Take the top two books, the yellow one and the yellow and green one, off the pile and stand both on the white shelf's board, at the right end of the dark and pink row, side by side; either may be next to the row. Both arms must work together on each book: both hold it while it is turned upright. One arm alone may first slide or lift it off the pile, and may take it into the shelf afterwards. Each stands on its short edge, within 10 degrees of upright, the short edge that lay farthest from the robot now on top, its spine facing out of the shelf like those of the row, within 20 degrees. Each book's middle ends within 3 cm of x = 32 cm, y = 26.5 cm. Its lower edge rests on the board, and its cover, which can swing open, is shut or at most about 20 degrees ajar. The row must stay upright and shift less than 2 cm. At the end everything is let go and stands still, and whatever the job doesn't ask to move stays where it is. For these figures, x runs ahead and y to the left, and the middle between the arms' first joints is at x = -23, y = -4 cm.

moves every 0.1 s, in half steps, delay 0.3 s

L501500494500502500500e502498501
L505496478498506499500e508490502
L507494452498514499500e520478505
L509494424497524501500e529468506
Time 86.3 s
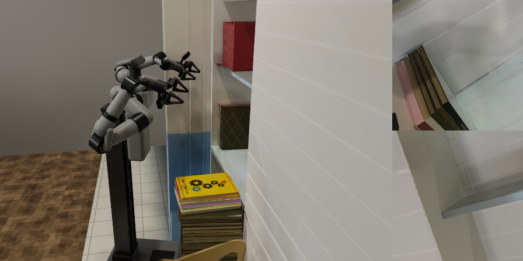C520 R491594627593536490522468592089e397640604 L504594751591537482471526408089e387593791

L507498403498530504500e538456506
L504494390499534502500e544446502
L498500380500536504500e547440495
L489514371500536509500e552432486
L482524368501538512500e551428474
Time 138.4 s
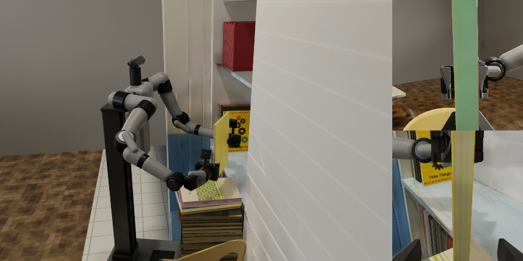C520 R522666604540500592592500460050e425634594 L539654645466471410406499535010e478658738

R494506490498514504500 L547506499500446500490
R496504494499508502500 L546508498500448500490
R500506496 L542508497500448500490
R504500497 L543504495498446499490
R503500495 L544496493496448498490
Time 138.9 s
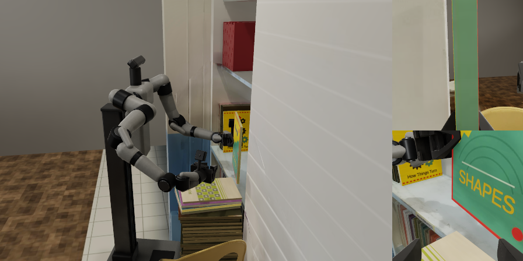C520 R520666599552500585585501448050e421630591 L551655645506472404400499494010e473663741

R503502495 L537490503497450496490
R502500496 L532490516497450496490
L518500549497452496490
R502500496 L503510573499454497490
R504498496 L492520595501454498490
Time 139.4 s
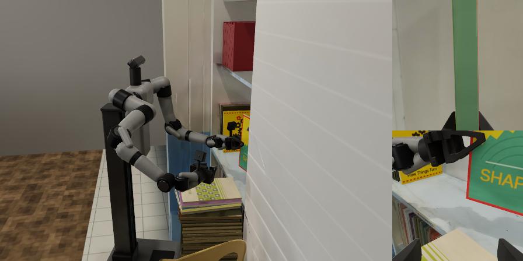C520 R520667599552501585585501448050e420629591 L563658646551473418415499448010e466669737

R504498496 L489530606503454499490
R504500496 L487534610503456499490
R502500496 L488530613503456499490
L484524615501458498490
R502502496 L481518612501462498490e428526491
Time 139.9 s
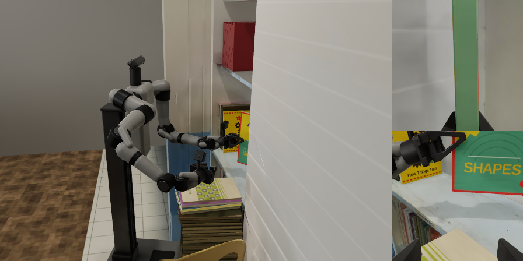C520 R520667599552501585585501448050e420629591 L564661668580471447444498417010e454675740

R504500496 L479516613501466498490e422524481
R504500496 L474514613498468499490
R502500496 L472512609499470497490
L473508612500470496490e445510481
R502500496 L474508613500470496490e447508468
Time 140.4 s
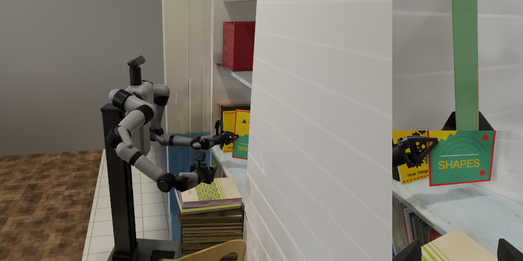C520 R520667599552501585585501448050e420629591 L561667699594472479478498403010e438681742

R504498496 L473508603498472495490
R504500496 L477506585498478495490
R503500495 L483506581498482495490e479502467
R502500496 L488508572497486496490e484500456
L487508561496490496490
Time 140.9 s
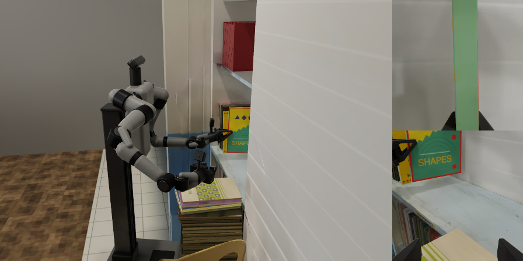C520 R520667599552501585585501448050e420629591 L555671728595471505504497400010e426683738

R504500496 L490506546498494495490
R504500496 L494506542
R502500496 L496508529
L497502519
R503502495 L498502508e499500497
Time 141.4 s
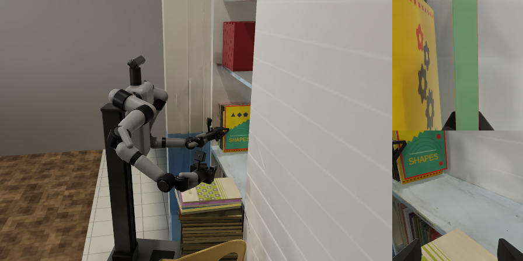C520 R520667599552501585585501448050e420629591 L552675746594469517516493401010e423683734

R504500496 L498508499e500500496
R504500497 L499518497
L499522497
R502502496 L501524498
R503502495 L504518497
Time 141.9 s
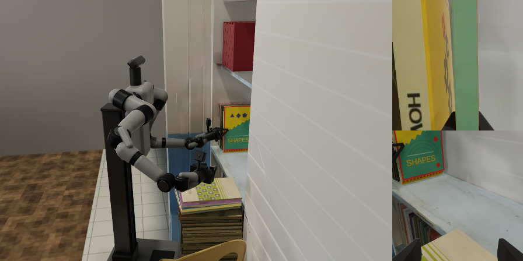C520 R520667599552501585585501448050e420629591 L551678751594469517515493401010e423683734

R503500495 L504508496
R502500496 L504508496
R502502496 L502506496
R503500495 L502506496
R504500496 L502506496
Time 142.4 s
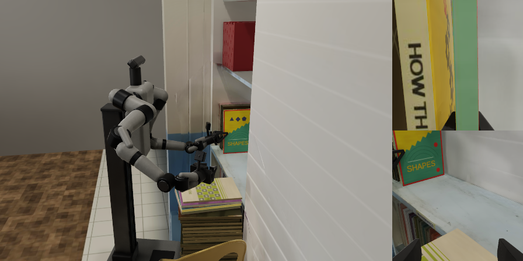C520 R520667599552501585585501448050e420629591 L551683751593468517515494401010e424683735

R504500497 L502506496
L502506496
R503502495 L502506496
R503500495 L500504496
R502500496 L499504497
R502502496 L499504497
R503500495 L499504497
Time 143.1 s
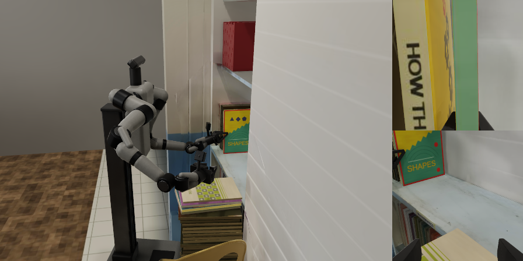C520 R520667599552501585585501448050e420629591 L551683751593467516515494401010e425683735

R503500495 L499504497
R504500497
R504500497
R503500495
R503502495
R502502496
hold
R502500496
R503500495
R504500496
R504500496
R502502496
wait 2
R502500496
R502500496 L501502498499498502514
R502500496 L501500498499498502509
R503500495 L501498498500500500507
R503500495 L501496498
R503498499 L488496496
L478496495
L462496492
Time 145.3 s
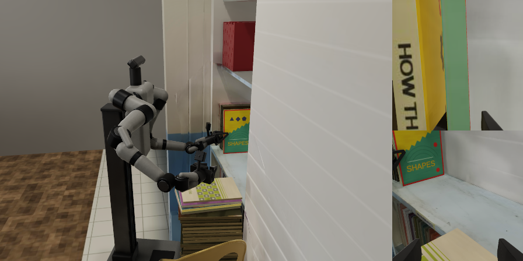C520 R520667599552501585585501448050e420629591 L551683751593467516515494401019e424683734

L450500493
L445500493
L446500495
L459498497
L470496498
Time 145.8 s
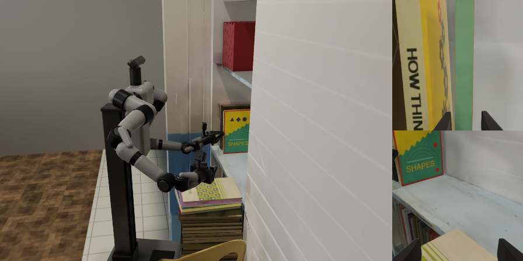C520 R520667599553501585585501447050e420629591 L544682749593467516514493401019e418683733

L485494499
L493492501
L499492502
L499492502
L499492502
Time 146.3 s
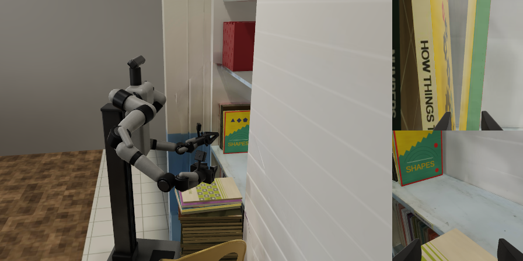C520 R520667599553501585585500447050e420629591 L537683748593468516514493401019e410682733

L499492502
L499492502
L497492501
L498494499
hold
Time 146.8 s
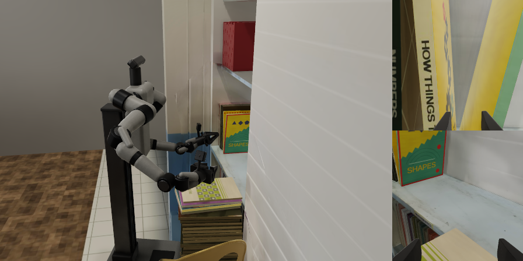C520 R520667599553501585585501447050e420629591 L537683748593468516515493401019e410682733

hold
hold
hold
R503504513499500502540 L500506496497502505540
R507508526498502504540 L500508491495504511540
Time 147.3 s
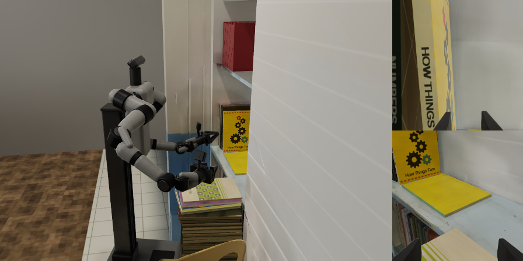C520 R520667599553501585585501447050e420629591 L537682748593467516515494401019e410681733

R513514558494502508525 L499518479492510521540
R517522578489502512505 L497524471490514529538
R518526592487500516500 L495528466488518532525
R518530592489500517500 L495528466487518534510
R516532596491500518500 L496530464489518535500
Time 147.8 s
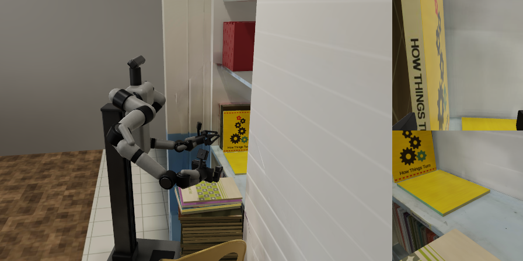C520 R523668606556505583583503444088e421626590 L537684745596477513512492401072e407681733

R522524594490502515500 L497528462487518534500
R525516596491502513500 L504530471489516535500
R528512595492504512500e495560515 L512532477494516535500e520506528
R525516596492504512500e503564520 L522536487497514537500e539510533
R527516597495502511500 L534532499501512534500
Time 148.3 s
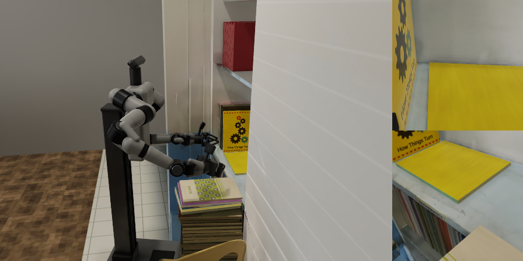C520 R528677630555524580580511442088e422625591 L536691737600509500501484401089e402679736

R532516592493502510500 L536530505502510532500
R537516591491504509500 L535534502501510534500
R541526583488506510500 L530532499499508529500
R543538578488506510500 L525520499499506520500
R547544571488508510500 L514508498497504510500
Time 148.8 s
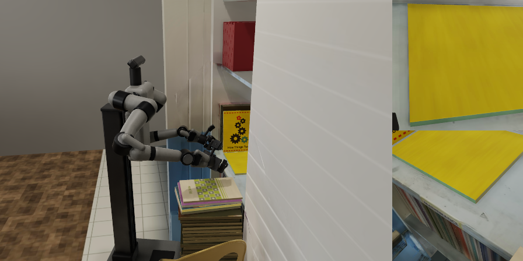C520 R534686652553539575576517437088e425639596 L541702734591541489496482402089e411682741

R546550568486508511500 L505504498
R543546571486506511500 L501504498
R543544569488506510500 L501504498
R535530551493504505500e543532553 L501504498
R523516539496502504500e528522539 L499506497
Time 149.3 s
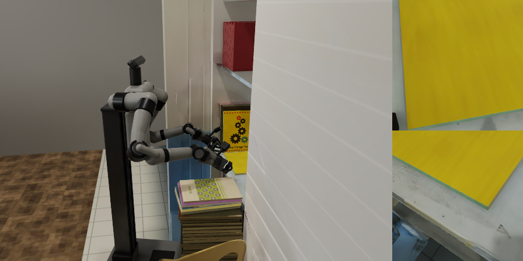C520 R542701669552555565569517430088e437652607 L544705734585551486495482402089e420683742

R511506523 L499506497
R504502509 L501504498
R502500505 L501504498
L501504498
L501506498
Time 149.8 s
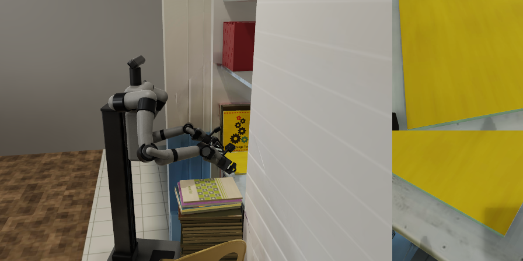C520 R548707678551562560566517426088e446658617 L544705734585551486495482402089e420683742

R500500504 L499506497
R502500505
R503498504
R500498504
R500498504
R500500504
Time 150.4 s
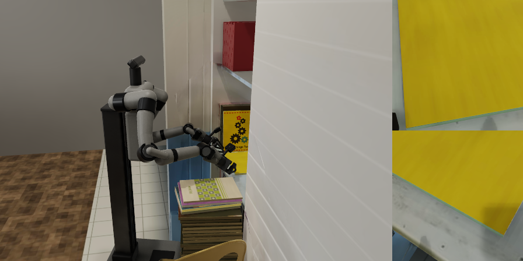C520 R548707678551562560566517426088e446658617 L544706734584552486495482402089e420683742

R500500504
R500498504
R500498504
R500500504
R500500504
R500500504
R500498504
R500498504
R500498504
R500498504
R500498504
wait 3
R507506504 L506506501
R514514507 L513512502500498500500
R520524513 L520520505500494500500
R525528517 L526520506501492498500
R520524517 L521518506
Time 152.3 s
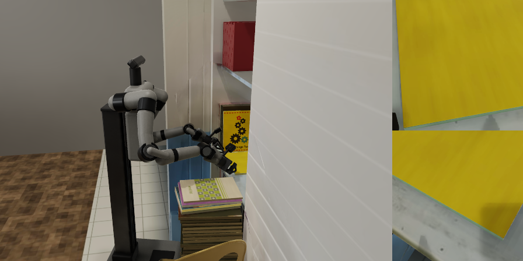C520 R549708679551562559566516426088e447658618 L545707734584553485495481402089e421683742

R515518514 L514512507
R509512509 L506516505
R501512507 L502518505
R497508510 L500514500
R495504513 L498512495
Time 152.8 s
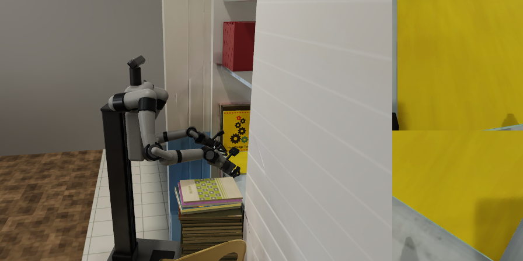C520 R554714681552562559565516426088e451660623 L550711734585552487497480402089e424683741

R495504520 L496512489
R495504522 L497512483e498500481
R495504518 L497510480e497500479
R492504521 L495510479
R493502519 L495510484
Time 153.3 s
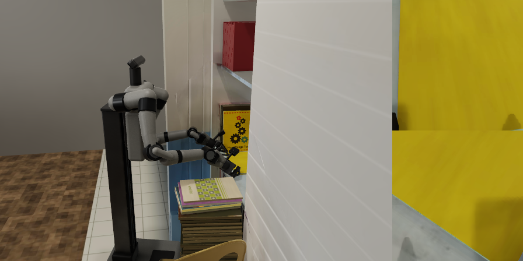C520 R554715683552562559566516426088e452660624 L551711735585551489498481402089e426683740

R493502514 L492512489
R494502512 L494512490
R494502512 L494510490
R494500512 L494510490
R494500512 L494510490
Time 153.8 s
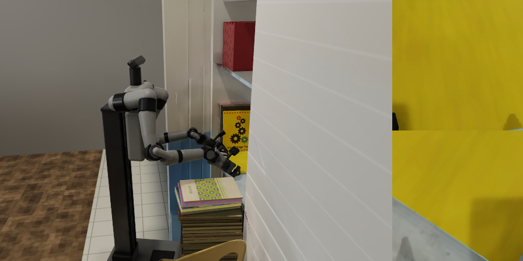C520 R555715684553562558565514425089e452660625 L552711733586551489499481402089e426683738

R494502512 L494512490
R494502512 L494512490
R494502512 L493510492
R494502512 L492510494
R494502512 L494510495
R494500512 L494510495
R494500512 L492510494
R494502512 L494510495
R495502511 L494510495
R494500512 L494510495
R494502512 L492510494
R494502512 L492510494
R494500512 L494510495
R494500512 L494510495
R494502512 L494510495
R494502512 L494510495
R494502512 L494510495
R494502512 L494510495
R494502512 L494510495
R494500508 L493504496
R496500504 L492500498
R496502498 L490494502
R497502492 L492490507
R497502492 L496490516500496500500
R500502491 L499490524501494498500
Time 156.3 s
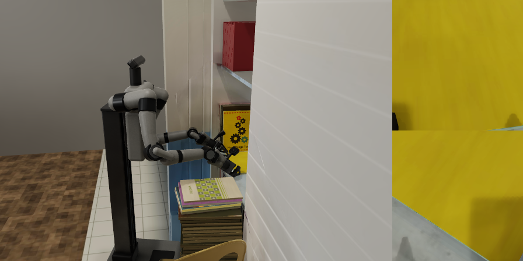C520 R555715684552562558565514426089e452660625 L551711733585551489499482402089e426683737

R500502491 L500498527501494498500
R500502491 L502504523501494498500
R500502491 L503504517
R502502492 L502510514
R502502492 L500510513
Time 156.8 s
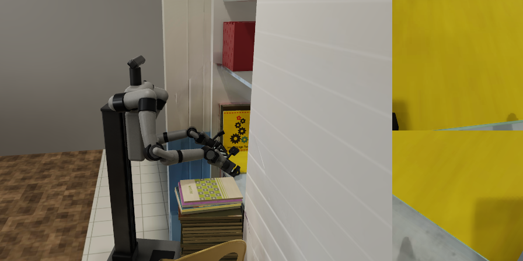C520 R554715685551562560566516427089e452660625 L550711734585552489500481402089e425683737

R501502489 L498508513
R501502489 L498508513
R500502491 L498508513
R500502491 L498508513
R502502492 L498508513
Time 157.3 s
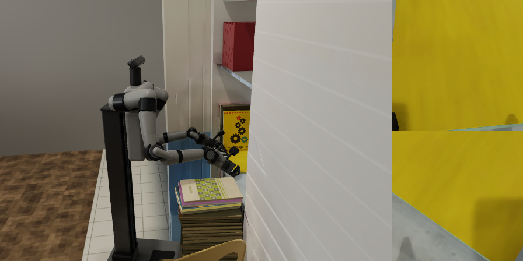C520 R554715685551562560566516427089e452660625 L550711735586551490500480402089e425683737

R502500492 L498508513
R501502489 L498508513
R501504489 L498508513
R500502491 L498508513
R501502489 L498508513
R501502489 L498508513
R502502492 L498508513
R500502491 L498508513
R501504489 L498508513
R501502489 L498508513
R500502491 L498510513
R500502491 L498508513
R503502490 L498508513
R502502492 L498508513
R500502491 L498508513
R499504488 L498510513
R501504489 L498508513
R500502491 L498508513
R501502489 L498508513
R501502489 L499504511
R502502492 L501500507
R502502492 L500496504
R501502489 L500490500504500502500
R501504489 L489492504509502496500
R501504489 L482494504513506491500
R501504489 L474498511516508490500
R501504489 L476492512517508488500
R501504489 L488492510513506488500
R500502491 L497500510506504492500
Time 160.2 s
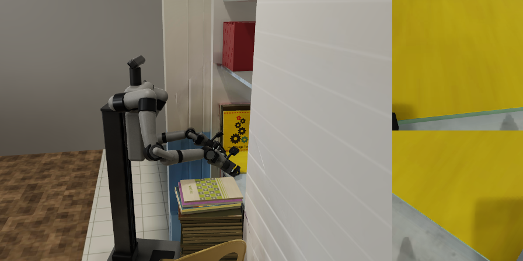C520 R554715685551562560566516427089e452660625 L547713734585551490498485401089e422683739

R501502494 L505498512504502493500
R501500494 L504500513
R501500494 L504496513
R501500494 L505490512
R501502494 L506488510
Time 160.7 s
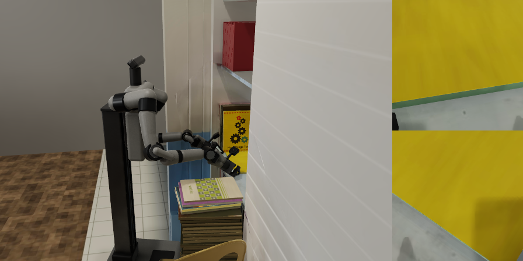C520 R554715685551562560566516427089e452660625 L544714734587547489492491401089e417682742

R501502494 L506488510
R501500494 L506488510
R500502496 L506488510
R501502494 L505490507
R501500494 L504492504
R500500496 L503494504
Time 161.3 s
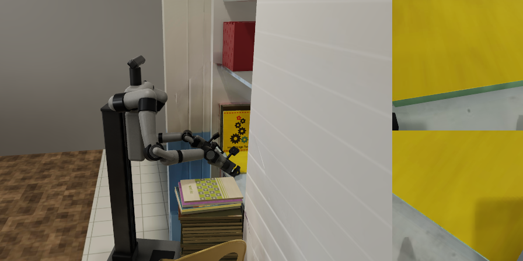C520 R554715685551562560566516427089e452660625 L544715735588547489493491401089e417682743

R501502494 L503496504
R501500494 L501496503
R500502496 L501496503
R501502494 L501496503
R501502494 L504494502
R501500494 L504494502
R501500494 L503496504
R501502494 L501496503
R500500496 L501496503
R501502494 L501496503
R501500494 L504494502
R501500494 L504494502
R501502494 L502496501
R501500494 L501496503
R501502494 L501496503
R501500494 L502496501
R500502496 L504496506
R501502494 L504498511
R501500494 L508498511
R500502496 L512498506
R501502494 L516500504
R501500494 L522498505
R501500494 L520498501
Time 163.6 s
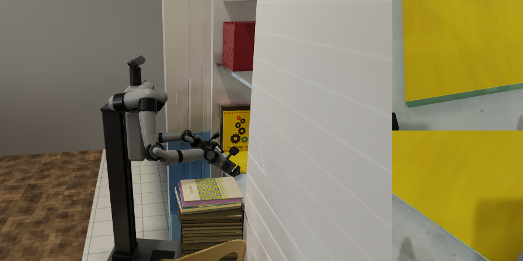C520 R554715685551561560566516427089e452660625 L545715737588547490493492401089e417682743

R501502494 L517500502
R501500494 L511500501
R501502494 L506498501
R501502494
R501502494
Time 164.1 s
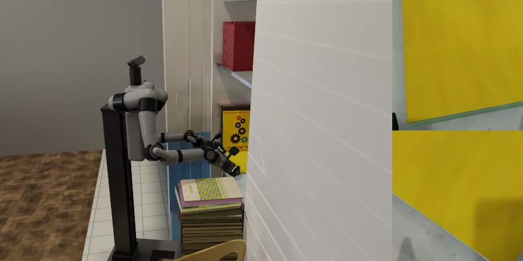C520 R554715685551561560566516427089e452660625 L548715738588547490492493401089e421683744

R500500496
R501502494
R501502494
R500502496
R500500496
R501502494
R500500496
R500500496
R501502494
R501500494
R500500496
R500502496
R501500494
R500500496
R500502496
R500500496
R500502496
R501500494
R501500494
R500502496
R501500494
R500502496 L501504498
R501502494 L500508496
R501502494 L500508491
R500502496 L499510488
R500502496 L500510482
R500502496 L499510475
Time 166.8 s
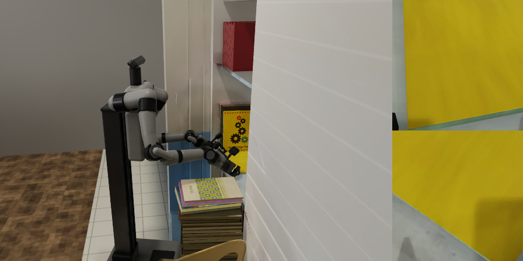C520 R554715685551561560566516427089e452660625 L549715738588547490493493401089e422683743

R500502500 L498510472
R499500502 L498510472
R498500508 L497510471
R498500513 L497510467
R496502512 L497510471
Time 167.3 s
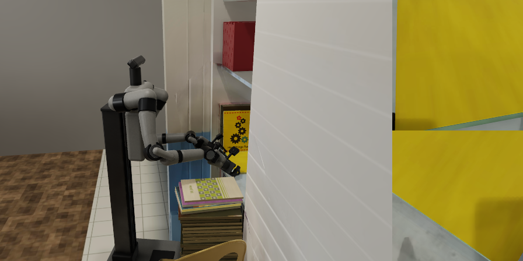C520 R554715685551561560566516427089e452660625 L550715736588546492494494400090e423683742

R495502511 L496508473
R496502512 L495508475496504503500
R496502512 L495508475496504503500e497500487
R496500512 L495508475496506503500
R495502511 L497506476497506501500
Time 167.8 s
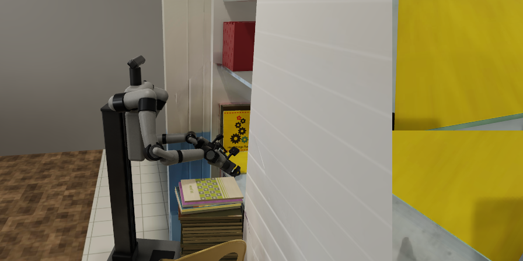C520 R555715684552562559566515426089e452660625 L550715735588546494495495400090e423683741

R496500512 L497504476497506501500
R495500511 L497504476497506501500
R495502511 L497504476496506500500
R495502511 L497506476496506500500
R494502512 L497506476497506501500
R495502513 L497506476497506501500
R486502515 L488506476496506500500
R480500517 L480506474496506500500
R466502514 L467504472496506500500
R455502513 L458506472
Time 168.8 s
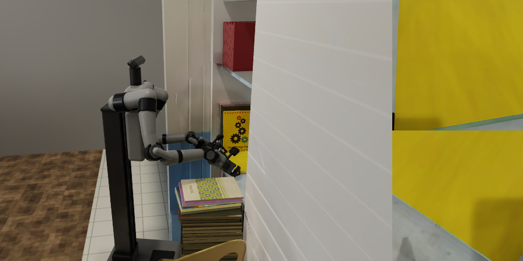C520 R555715684552562559565515426089e451660624 L551715735588546494496495400090e423683740

R450502515 L453504474498504499500
R450502515 L452504476
R450502515 L452506476499504497500
R449500517 L454504476
R447500516 L452504476
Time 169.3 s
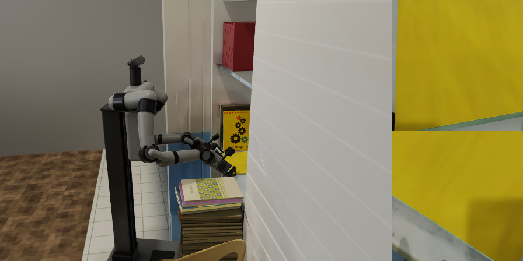C520 R548715682553563557565514425089e446661621 L543715733589546493495494400090e416682740

R447502516 L452504476496504498500
R450502515 L452504476497504496500
R449502517 L451504477
R449500517 L454504476
R450500515e463506493 L455504477
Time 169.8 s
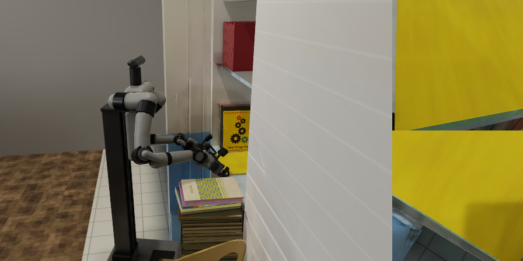C520 R539715681553563557565513425089e439661616 L533715731590543493495494400090e406680740

R461500516e471508496 L464504477496504498500
R470500519 L473504477e479490519
R479498519 L484504478e491494518
R485498517 L490504479497506501500
R488498519 L495500479496506500500
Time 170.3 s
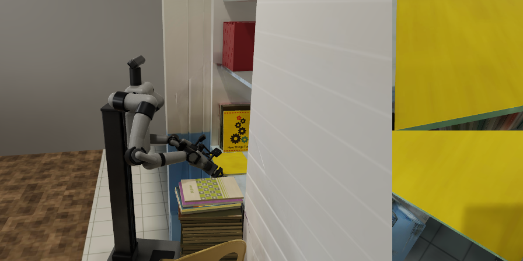C520 R531715680553563557565513425090e432661613 L525715730591542494496494400090e398678741

R488498519 L495500479496506500500
R488498519 L495502479496506500500
R488498519 L495502479496506500500
R488498519 L495500479496504500500
R488498519 L495500479496504500500
R488498514 L495500484496506500500
R491498509 L492500489496504500500
R492496498 L489502499496504500500
R492494489 L487502509
R489474486 L472502506499504497500
R488454483 L461496502502502492500e466480528
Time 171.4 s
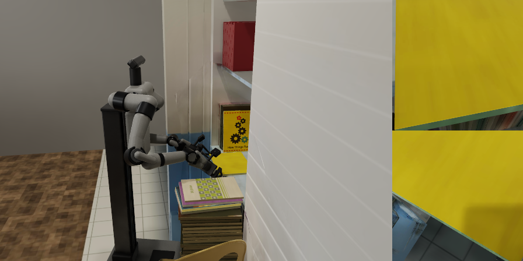C520 R530715680552563558565514425090e431660612 L524715730591542493495494400090e396677743

R484434487500498496500 L454498488507504486465e463476533
R481428484496498494500 L455498482512506481465
R485440481497492483500 L471502474522512475480
R493452474500486473500 L483506476531516471500
R497468470499482466500 L493504474533518465500
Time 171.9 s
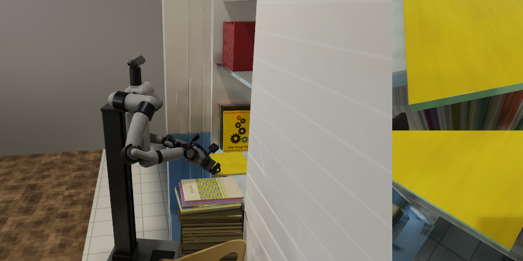C520 R526705677551560561567516428090e428655607 L518713731594533491492496400066e391674748

R499470470498478463500 L502494474533520461500
R498470472499476462500e484468478 L504494475535520462500
R502474465499478462500 L504494475534518464500
R502476465499478462500 L502494474534518464500e532518485
R502472470499478462500 L503494472535520462500e532518476
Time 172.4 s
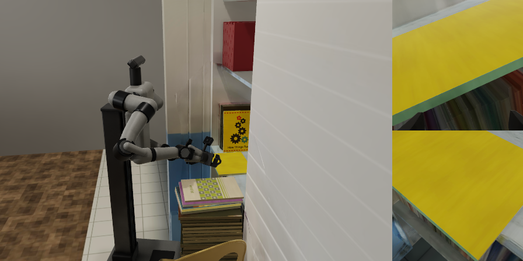C520 R526692671557544570579496438090e423647600 L515713725598508483482527406054e393674752

R502472470499478462476 L507498477537512472500
R504472466498480461476 L512498472540508478500
R498472459490484461490 L514500471547504486500
R490472453484488461500 L514510471552498495500e492506449
R485474445479490462500 L513506466551496497500e486504444
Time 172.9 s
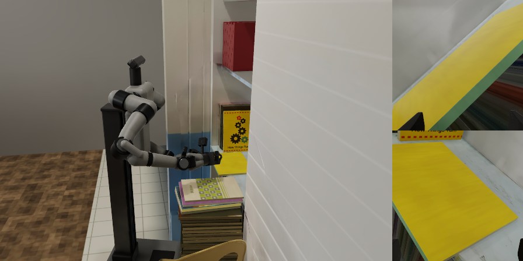C520 R528684662554524581583466455070e421644598 L516713719594488467482563424054e401678750

R482480439475492465500 L512508468548494498500
R482478437473494464500e480492495 L509512469553496498500
R482478439474496462500e480502499 L510510467553496498500
R479480440476496463500 L510506467547496497500
R479482440476496463500 L510508471543496499500
